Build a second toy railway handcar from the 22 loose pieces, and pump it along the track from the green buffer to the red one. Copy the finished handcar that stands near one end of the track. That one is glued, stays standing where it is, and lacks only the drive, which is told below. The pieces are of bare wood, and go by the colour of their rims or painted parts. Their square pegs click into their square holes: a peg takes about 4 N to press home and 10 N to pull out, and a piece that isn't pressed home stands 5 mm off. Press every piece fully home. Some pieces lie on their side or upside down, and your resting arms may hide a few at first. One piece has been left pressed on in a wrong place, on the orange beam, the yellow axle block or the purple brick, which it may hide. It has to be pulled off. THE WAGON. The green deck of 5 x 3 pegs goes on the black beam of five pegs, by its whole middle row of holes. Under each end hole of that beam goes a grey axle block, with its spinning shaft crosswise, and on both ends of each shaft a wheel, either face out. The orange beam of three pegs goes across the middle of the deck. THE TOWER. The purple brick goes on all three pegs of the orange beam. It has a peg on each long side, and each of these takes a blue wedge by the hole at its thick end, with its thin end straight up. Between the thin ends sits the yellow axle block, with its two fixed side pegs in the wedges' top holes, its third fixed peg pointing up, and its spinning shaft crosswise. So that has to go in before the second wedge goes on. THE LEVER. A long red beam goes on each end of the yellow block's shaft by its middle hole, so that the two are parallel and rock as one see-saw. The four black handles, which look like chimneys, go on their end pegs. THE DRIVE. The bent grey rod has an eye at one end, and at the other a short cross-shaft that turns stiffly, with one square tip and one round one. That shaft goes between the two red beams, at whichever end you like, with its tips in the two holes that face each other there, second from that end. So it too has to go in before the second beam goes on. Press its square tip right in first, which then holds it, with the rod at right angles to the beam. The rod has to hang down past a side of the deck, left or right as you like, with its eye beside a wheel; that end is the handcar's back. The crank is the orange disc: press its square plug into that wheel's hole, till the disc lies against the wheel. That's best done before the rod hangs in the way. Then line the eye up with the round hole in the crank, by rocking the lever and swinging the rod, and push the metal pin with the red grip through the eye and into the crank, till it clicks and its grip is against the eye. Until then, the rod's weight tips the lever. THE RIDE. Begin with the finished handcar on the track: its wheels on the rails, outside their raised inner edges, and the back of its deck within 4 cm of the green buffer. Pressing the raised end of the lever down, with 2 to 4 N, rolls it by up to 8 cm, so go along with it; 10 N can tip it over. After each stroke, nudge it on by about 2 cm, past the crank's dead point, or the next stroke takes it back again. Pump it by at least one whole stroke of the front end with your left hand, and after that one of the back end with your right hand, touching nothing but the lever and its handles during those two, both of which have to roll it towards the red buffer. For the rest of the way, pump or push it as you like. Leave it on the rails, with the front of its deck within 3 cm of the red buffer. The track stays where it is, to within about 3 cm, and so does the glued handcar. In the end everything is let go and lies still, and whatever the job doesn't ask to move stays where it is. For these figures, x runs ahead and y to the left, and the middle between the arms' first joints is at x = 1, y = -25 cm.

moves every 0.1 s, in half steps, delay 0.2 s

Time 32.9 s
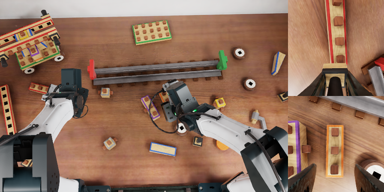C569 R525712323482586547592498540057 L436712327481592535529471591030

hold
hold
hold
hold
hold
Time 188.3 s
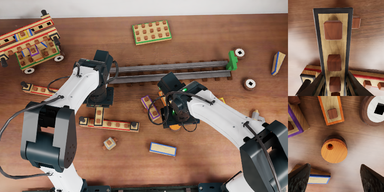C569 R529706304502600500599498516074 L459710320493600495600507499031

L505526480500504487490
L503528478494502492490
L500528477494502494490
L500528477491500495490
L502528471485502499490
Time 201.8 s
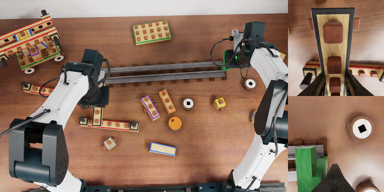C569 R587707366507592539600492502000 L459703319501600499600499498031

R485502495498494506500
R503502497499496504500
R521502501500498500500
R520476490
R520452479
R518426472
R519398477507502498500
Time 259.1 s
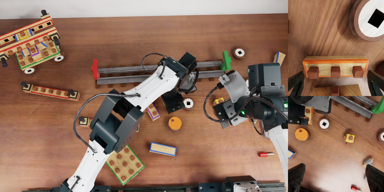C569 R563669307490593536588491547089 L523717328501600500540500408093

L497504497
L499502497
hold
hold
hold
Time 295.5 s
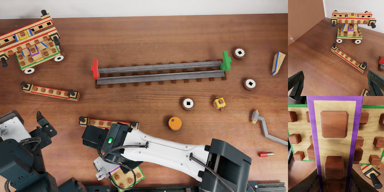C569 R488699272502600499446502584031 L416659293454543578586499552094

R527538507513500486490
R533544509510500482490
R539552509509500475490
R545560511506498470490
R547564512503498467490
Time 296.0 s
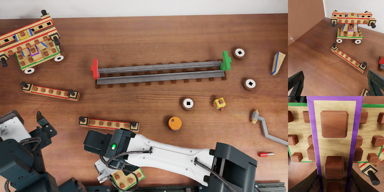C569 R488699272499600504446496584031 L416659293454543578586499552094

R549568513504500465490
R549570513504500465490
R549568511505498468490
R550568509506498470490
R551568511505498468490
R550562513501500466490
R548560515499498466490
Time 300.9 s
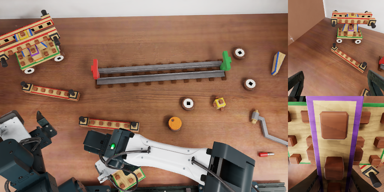C569 R488700272501600503445498583031 L416659293454543578586499552094

hold
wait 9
R499500502501500498540 L500500500500500500474
R499500502503500499540 L500500500500500500474
R499500502502500501540 L500500500500500500487
R502498501502500501520
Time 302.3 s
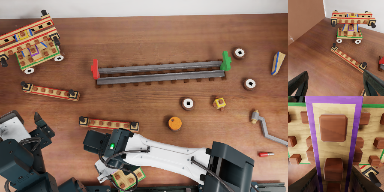C569 R488701272501600503445498583068 L416659293454543578586499552069

R502498501502500501513
hold
hold
hold
hold
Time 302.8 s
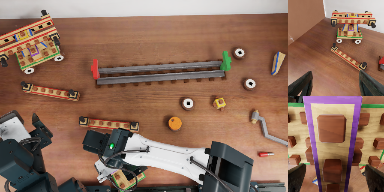C569 R487701272501600503445498583087 L416659293454543578586499552068

R501470498
R501442498
R507412528501514503500 L525510513492514497500
R511396561501528509500 L552522527486528493500
R535426605503548510500 L598538536472552490500
R555458634504562512500 L626544540461566491500
R580490636502570507500 L647536528457578496500
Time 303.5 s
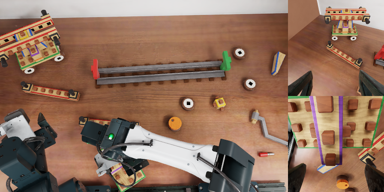C569 R491689280504600502455500589087 L424664295466551579592499540068

R593502630501570504500 L654526513460582499500
R606512615501570504500 L653526487460584505500
R619518603501570504500 L653526469459586509500
R630522590499570504500 L646526445459588513500
R633520580501570504500 L639524428460590518500
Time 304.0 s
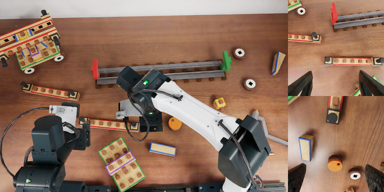C569 R511692309503600502504498600087 L457676294513578561598500479068

R632526565501566504500 L622524411464590524500
R628532551499564504500 L606524403468588525500
R600544530499548504500 L580530418475572523500
R571556516499536504500 L561536434483558519500
R534560499497518503500 L540538465490534511500
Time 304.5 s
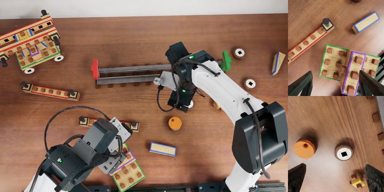C569 R538700326502600503549497587087 L481685274525594522566500425068

R513558488495508502500 L525542488496518505500
R503542484493504502500 L510536497497508503500
R504532482489504500500 L501524492496506505500
R503522484491502501500 L501512492497504503500
R503520486491502501500 L500508494
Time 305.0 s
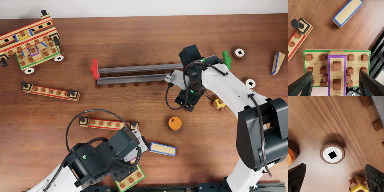C569 R542707327502600505555495583087 L486691271524596516555500417068

R503518486491502501500 L500508494
R503518486491502501500 L500508494
R502516488493502502500 L500508494
R501510490 L502506494
R499504496 L501502496
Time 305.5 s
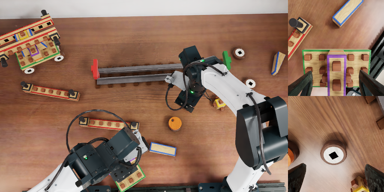C569 R542709326502600502555497583087 L486691271523596515555500416068

hold
hold
hold
hold
R502516501 L505514504499500502500
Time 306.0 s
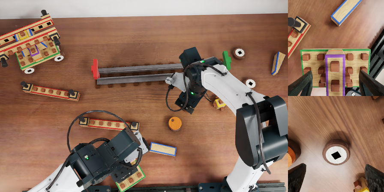C569 R542709325501600501556499583087 L487692270523596514554500416068

R501528503 L508528507
R503528497 L505528504497502503500
R503526497 L502528501
R503522499 L503524503
R502522501 L503524503
R501518496 L499518502
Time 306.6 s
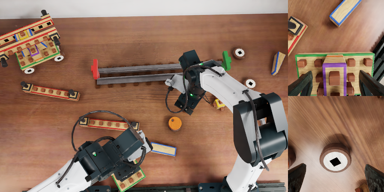C569 R542714326501600502556498583087 L489697272522597513553499415068

R501516498 L499516502
R500514500 L501514503
R501516498 L502516501
R501516498 L500516500
R501514498 L499514502
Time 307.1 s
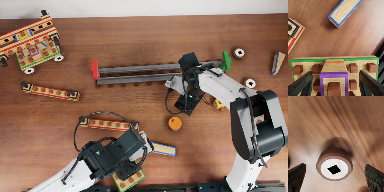C569 R543718326501600502556498583087 L489701272522597513553499415068

R501508498 L499510502
R501504498 L499504502
L497502501
hold
hold
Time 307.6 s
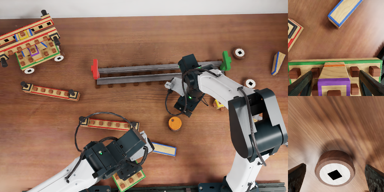C569 R543720325501600501556498583087 L489702272522597512553499415068

R500500500501498498460 L498502499500498500460
R500500500501498498460 L498502499500498500460
R500500500501498498460 L499500502502498501460
R500500500500498500460 L500500500500498500469
R500500500500498500460 L500500500500498500470
R500500500500498500460 L499500502500498500470
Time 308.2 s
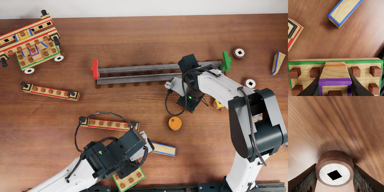C569 R543720325501600501556498583051 L489702272522597513553499415031

R500500500500498500460
hold
hold
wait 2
R500474500 L500470500
R500448500 L500438500
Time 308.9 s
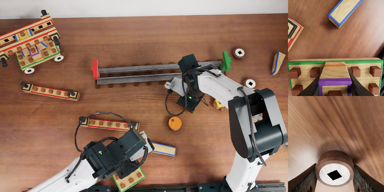C569 R543720325501600501556499583051 L489702272521597513553499415031

R475410504509502518490 L503382503504498495490
R445374523523506538490 L513340506507498486490
R404352532538506568490 L521312514512486466490
R376350527542504591490 L526302528522474450490
R368356501536496604490 L515302535514450441490
R373366464525486606490 L505306540505432436490
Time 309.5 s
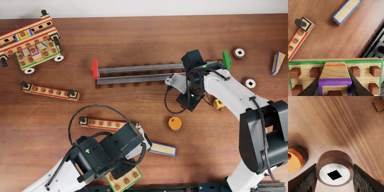C569 R534703328478596515556501583051 L488677272524596516558499419031

R384368445520476602490 L506324557491416435490
R395364436517468597490 L507340564481408434490
R410384437512466580490 L506366580470404434490
R419408442507466566490 L508392594459404435490
R435450461498476542490 L500418610455406436490
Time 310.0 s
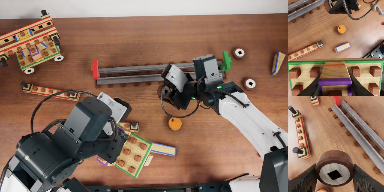C569 R514683324425561526541511591051 L487645286544583534587470461031

R445476475493484525490 L497428619453406435490
R465488484493490514490 L487454633452410437490
R479498486491494507490 L480470641454414437490
R488494487492496506490 L472506641456424444490
R488488487496496505490 L469530633458434451490
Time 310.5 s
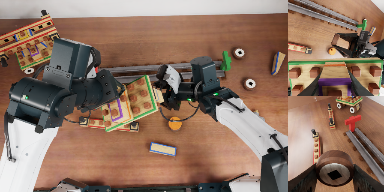C569 R506679322414547521531515594051 L482640315546581537574442534031

R489488488496496505490 L468556616459446458490
R489488488496496505490 L469570606464454464490
R491490490 L475584584466464469490
R494490494 L481596567467470474490
R497492497 L507574528472478477490
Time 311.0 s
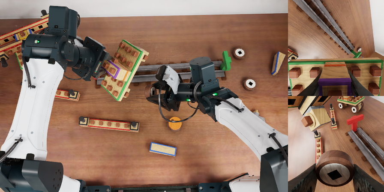C569 R505679321413547518530518594051 L473660340547583531541449576031

R498494499 L532548499475486481490
R500494500 L546498478486492485490
R500494500 L552464478498496487490
R500494500 L542460483502500488490
R500494500 L525456490506500489490
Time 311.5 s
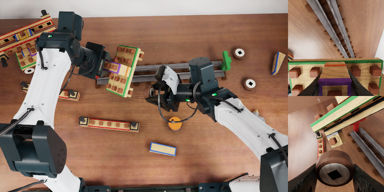C569 R505679320413546518529519594051 L474674342548585521529461588031

R500494500 L515454495510500491490
R502494501 L512454496510500491490
R501496503 L510454495510502491490
R502496501 L510454495512502491490
R501496503 L510458497510502491490
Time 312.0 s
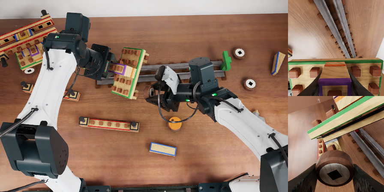C569 R505679320413546518529519594051 L477674341549585521528463589031

R501496503 L507470498506502494490
L506486502
L503494503
L501496504
L500496506
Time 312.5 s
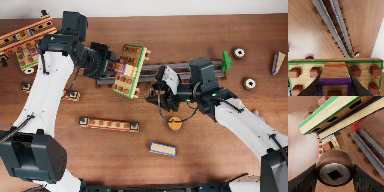C569 R505678320413546518529518594051 L478669340552582523527458587031

L500496506
L501498504
hold
L499506502
L499506502
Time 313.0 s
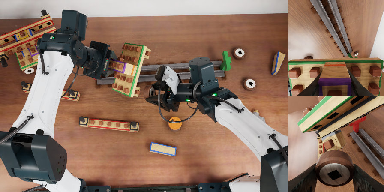C569 R505678320413546518529518594051 L478668341552582524527457586031

R492492504501498496490 L500506500
R485486507 L503508499499500504490
R480480514506496496490 L503508499
R478482516508496494490 L503508499
R483492513505498493490 L500508500
R485500514503500492490 L498508499
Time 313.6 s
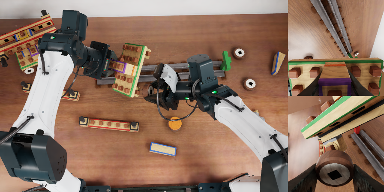C569 R503675321413546516527518595051 L478668340553582524527457586031

R484508509502500494490 L498506499
R485512505 L498506499
R485516501 L500506500
R485514501 L500506500
R485514501 L500504500
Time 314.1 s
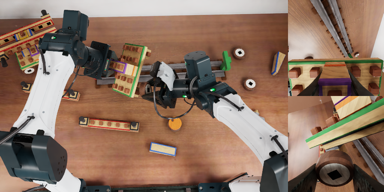C569 R501673321413547516526515595051 L478668340551582524527458586031

R485514499 L500504500
R489514502 L500504500
R493516502497504497490 L500504500
R494516504497504497490 L500504500
R495516502495502496490 L500504500
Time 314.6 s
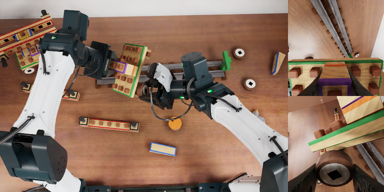C569 R499673320413547516526514596051 L478668340551583524528458586031

R496516501495502496490 L500504500
R496516501495502496490
R497516503
R497516503
R499512502
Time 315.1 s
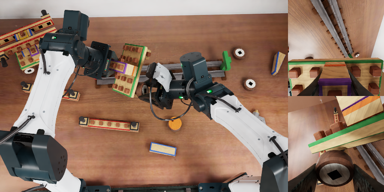C569 R499673320414548517526514595051 L478668341551583524528458587031

R499506502
hold
hold
hold
hold
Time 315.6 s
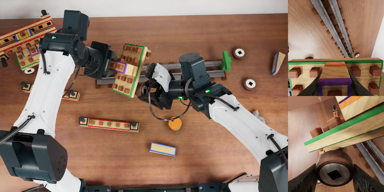C569 R499675320415549517527515595051 L478668341551583524528458587031

hold
R496500501
R493502502
R491502501
R489500500
R489496500
R492496499
R491496497
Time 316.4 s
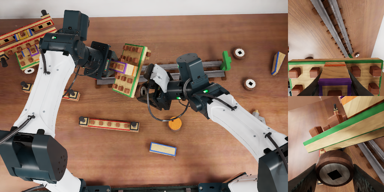C569 R498676320415550516527516595051 L478668341551583524528458587031

R489494494
R489494494
R488494492 L503500497
R491494490 L505500498
R491494490503496503490 L505500498
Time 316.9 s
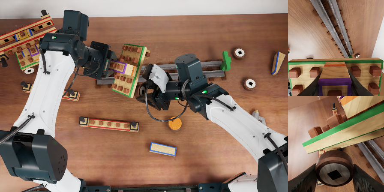C569 R497676320416551517529516594051 L478669341550583524528458587031

R491494490502496505490 L506500496
R491494490502496505490 L505500498
R491494488502496505490 L506500496
R492494487502494505490 L506500496
R492494487501494503490 L506500496
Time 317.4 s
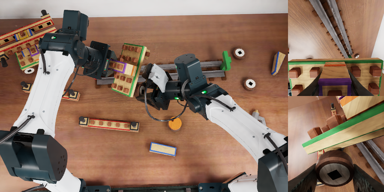C569 R497676321416551518530515594051 L477669341550583525527458587031

R493494489501494503490 L508498496
R493492489501496503490 L508496496
R494494487501496503490 L508496496
R494494487 L505496498
R493494485 L507496498
R493494483 L507496498
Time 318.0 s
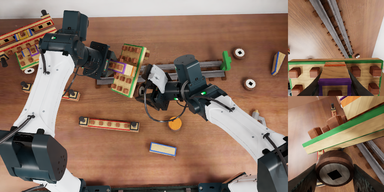C569 R497677320416551518530515594051 L477669341550583524528458586031

R493494483 L507494498
R494494481 L507494498
R495492483 L508492501
R497490484 L508492501500498494490
R496490486 L510490501500498494490
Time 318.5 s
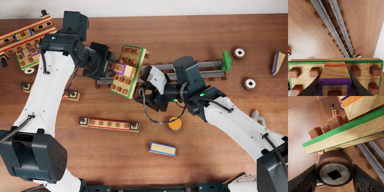C569 R496677320416551519530514594051 L477670340549584523529459586031

R496490486 L510490501500498494490
R496488486 L510488501500498494490
R496488486 L510488501500498494490
R496488486 L510488501500498494490
R496488486 L510488501500498494490
R497496490503504503490 L512486502500500489490
R496504494505512504490 L515482501499500485490
R496504492508516503490 L517482500499500485490
R500504494506518502490 L522482499497500484490
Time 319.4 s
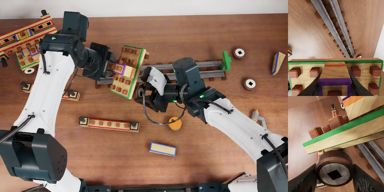C569 R496678320415549522531512594051 L476670340549584524529459586031

R502504494505520498490 L526480498498502482490
R500506494505522493490 L527480497498502482490
R499506496504526489490 L529478497496502480490
R501504498505528487490 L529476495496500480490
R504502501507528486490 L531476496496500480490
